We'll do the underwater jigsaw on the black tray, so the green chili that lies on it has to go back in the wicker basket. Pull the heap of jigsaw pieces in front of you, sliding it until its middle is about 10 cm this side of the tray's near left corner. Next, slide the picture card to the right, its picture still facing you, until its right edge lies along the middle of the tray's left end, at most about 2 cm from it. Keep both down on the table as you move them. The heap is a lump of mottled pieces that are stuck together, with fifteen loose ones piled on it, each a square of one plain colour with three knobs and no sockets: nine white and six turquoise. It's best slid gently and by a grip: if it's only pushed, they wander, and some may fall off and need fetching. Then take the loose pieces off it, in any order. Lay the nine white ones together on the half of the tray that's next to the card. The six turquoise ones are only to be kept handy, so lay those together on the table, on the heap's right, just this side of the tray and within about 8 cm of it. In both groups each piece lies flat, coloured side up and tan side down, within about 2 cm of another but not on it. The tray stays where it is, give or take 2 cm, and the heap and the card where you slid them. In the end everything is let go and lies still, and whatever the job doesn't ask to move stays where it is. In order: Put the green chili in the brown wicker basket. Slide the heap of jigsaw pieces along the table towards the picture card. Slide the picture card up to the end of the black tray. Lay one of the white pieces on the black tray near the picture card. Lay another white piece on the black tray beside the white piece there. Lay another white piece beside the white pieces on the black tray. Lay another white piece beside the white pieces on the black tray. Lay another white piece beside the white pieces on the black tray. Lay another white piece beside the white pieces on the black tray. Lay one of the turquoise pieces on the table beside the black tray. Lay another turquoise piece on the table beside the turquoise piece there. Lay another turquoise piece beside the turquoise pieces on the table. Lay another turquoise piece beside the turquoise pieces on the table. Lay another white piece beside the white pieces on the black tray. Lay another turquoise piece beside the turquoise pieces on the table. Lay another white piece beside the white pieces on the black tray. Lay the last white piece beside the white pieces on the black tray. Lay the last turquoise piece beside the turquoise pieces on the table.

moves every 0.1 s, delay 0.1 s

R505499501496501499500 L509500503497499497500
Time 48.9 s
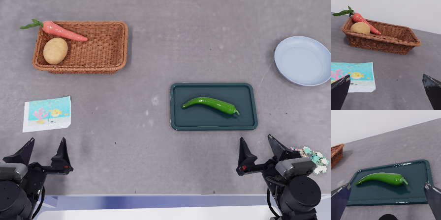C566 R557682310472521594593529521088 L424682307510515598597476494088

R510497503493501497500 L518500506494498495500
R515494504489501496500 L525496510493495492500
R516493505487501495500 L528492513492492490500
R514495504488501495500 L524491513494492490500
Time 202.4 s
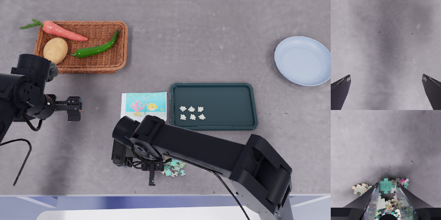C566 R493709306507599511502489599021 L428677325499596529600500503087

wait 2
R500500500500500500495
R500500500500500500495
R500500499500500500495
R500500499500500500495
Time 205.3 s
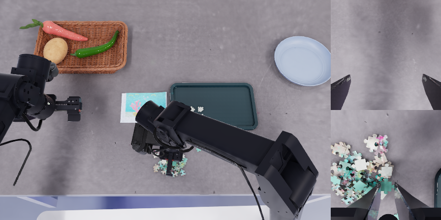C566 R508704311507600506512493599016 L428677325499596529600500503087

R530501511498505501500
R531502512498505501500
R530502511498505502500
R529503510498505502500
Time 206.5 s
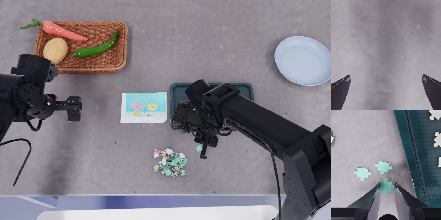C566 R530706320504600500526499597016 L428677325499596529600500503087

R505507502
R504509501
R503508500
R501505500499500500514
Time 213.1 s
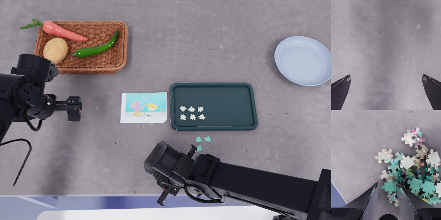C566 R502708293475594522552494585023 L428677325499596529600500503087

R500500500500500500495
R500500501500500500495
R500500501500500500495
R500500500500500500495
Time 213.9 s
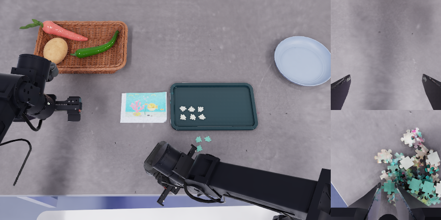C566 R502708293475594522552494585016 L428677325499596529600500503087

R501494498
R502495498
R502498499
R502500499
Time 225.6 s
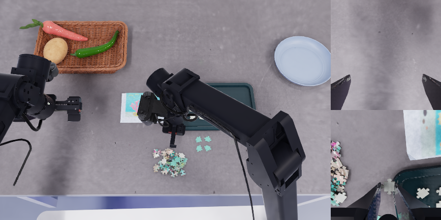C566 R506703330499600499509501600016 L428677325499596529600500503087

R512504530499496497500
R511504530499496497500
R512505527499496497500
R509505515499497498500
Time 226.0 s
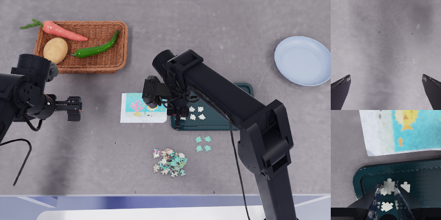C566 R509703341501600500506500600016 L428677325499596529600500503087

R506507511499497499500
R505509512
R504510513499498499500
R505509511
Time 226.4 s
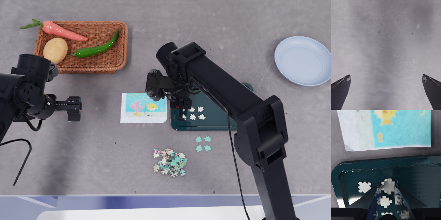C566 R511705348502600501503499600016 L428677325499596529600500503087

R504508508
R503507506498498499500
R504507505
R504509503
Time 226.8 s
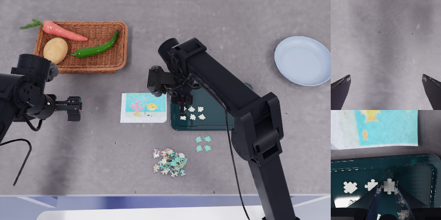C566 R512706351503600500502500600016 L428677325499596529600500503087

R503510503
R501510502
R500507501500500499514
R500505500500500499505
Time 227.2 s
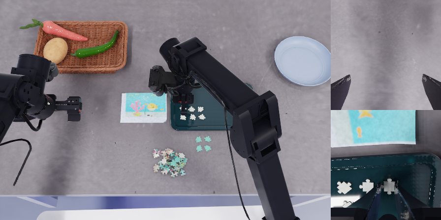C566 R513708352503600499502500600021 L428677325499596529600500503087

R501505500
R501504499
R500504499
R500504499
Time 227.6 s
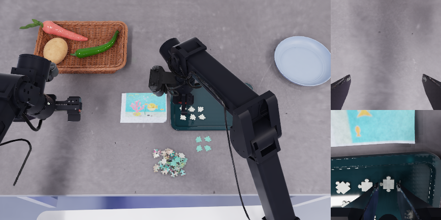C566 R513708352504600500502500600022 L428677325499596529600500503087

R500503500
hold
hold
hold
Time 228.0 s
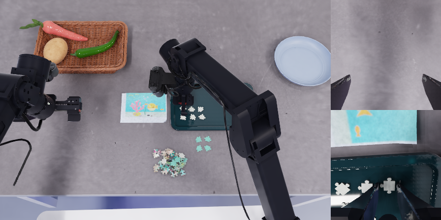C566 R513709352504600499502501600022 L428677325499596529600500503087

hold
R500496500
R500492500
R499491488499499501500
R498491476498498502500
R495492467497498504500
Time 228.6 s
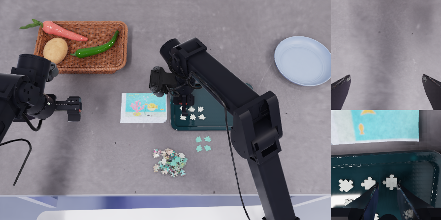C566 R514707350504600498501502600022 L428677325499596529600500503087

R492493463498497505500
R492494462498498505500
R493495474499499504500
R494496475498499505500
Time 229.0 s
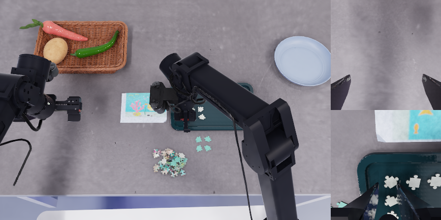C566 R513706336501600495497505600022 L428677325499596529600500503087

R494496469498498505500
R494495461497498505500
R492495473498498504500
R493496474498499504500
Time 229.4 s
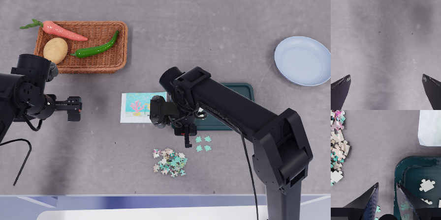C566 R512705325498600492494508600022 L428677325499596529600500503087

R495497472498499504500
R496496471498499504500
R494496476498499504500
R495496482499500504500
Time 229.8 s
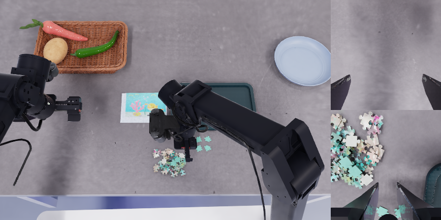C566 R511704315495599490492510599022 L428677325499596529600500503087

R496496485499500503500
R497497487499500503500
R497497489
R497497490
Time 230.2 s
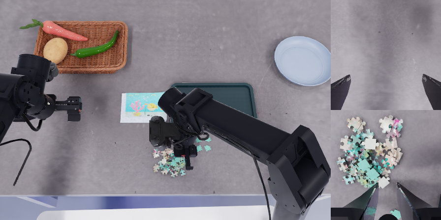C566 R511704309494599488491511599022 L428677325499596529600500503087

R497497490499499503500
R497497490499499503500
R497497491
R497497494
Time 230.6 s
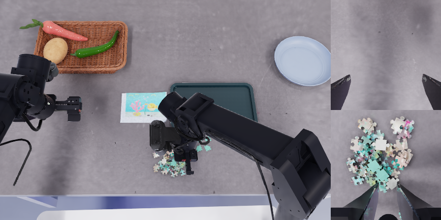C566 R511704306492599488490511599022 L428677325499596529600500503087

R498497496
R498497498
R498497498
R498497498
R498497498
R499498498
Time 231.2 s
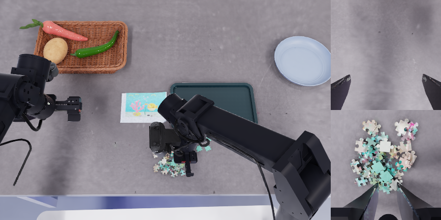C566 R510704306492599488490511599022 L428677325499596529600500503087

hold
hold
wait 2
R499504500
R498507500
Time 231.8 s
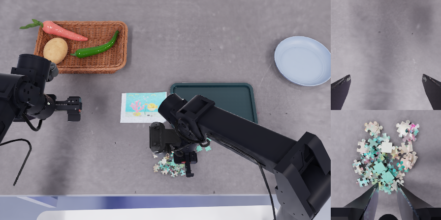C566 R510703305491599488490512599022 L428677325499596529600500503087

R498509499
R498509499499500500500
R499507499
R499507500
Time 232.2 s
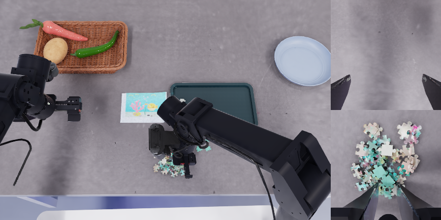C566 R510706305491599487490512599022 L428677325499596529600500503087

R499507500
R500506500
R500504499
R500502500
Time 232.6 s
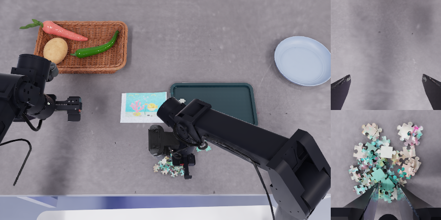C566 R509707305490599487490512599022 L428677325499596529600500503087

hold
hold
hold
hold
hold
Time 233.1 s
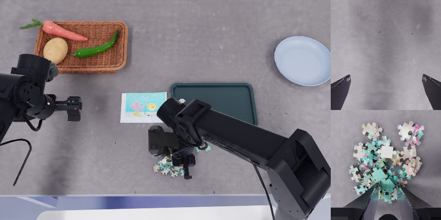C566 R509708305491599487490512599022 L428677325499596529600500503087

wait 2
R500501500500500500495
R500501500500500500495
R500500500500500500495
R500500500500500500495
R500500500500500500495
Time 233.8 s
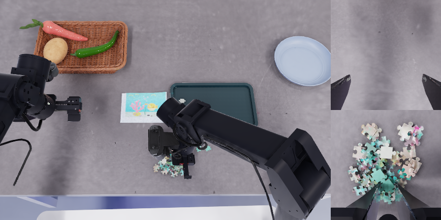C566 R509708305491599487490512599017 L428677325499596529600500503087

hold
R501497500500500500509
R501494500
R500495501
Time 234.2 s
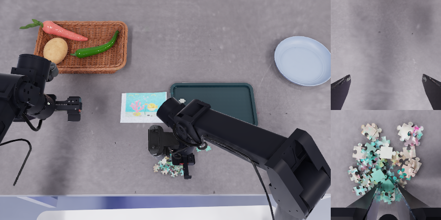C566 R509707305491599487490512599017 L428677325499596529600500503087

R500496500
R501498499
R501498499
hold
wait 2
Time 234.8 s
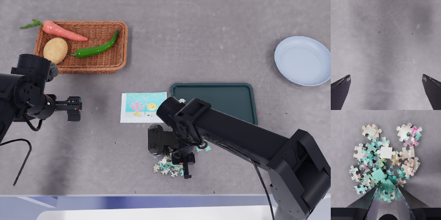C566 R509707305491599487490512599017 L428677325499596529600500503087

hold
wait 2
R501496501
R501492501
R509492506500504499500
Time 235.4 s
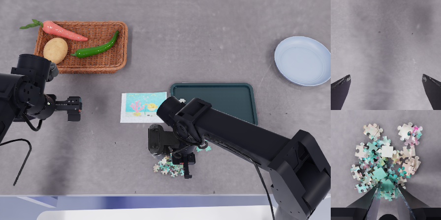C566 R509705305491599487490512599017 L428677325499596529600500503087

R518494510500507498500
R529497514501511497500
R535499516502513497500
R534501516502513497500
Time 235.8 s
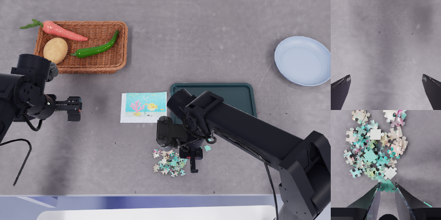C566 R518703309491599488503512599017 L428677325499596529600500503087

R533501517502513497500
R532502516502513497500
R531502516502513496500
R519502510502508497500
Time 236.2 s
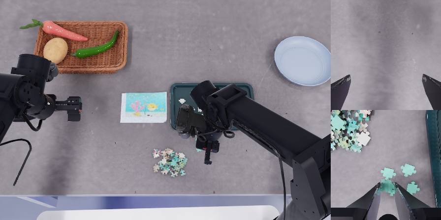C566 R530703315492599491520510597017 L428677325499596529600500503087

R515505509502506498500
R515507508502506498500
R516508509502507498500
R513507508501506498500
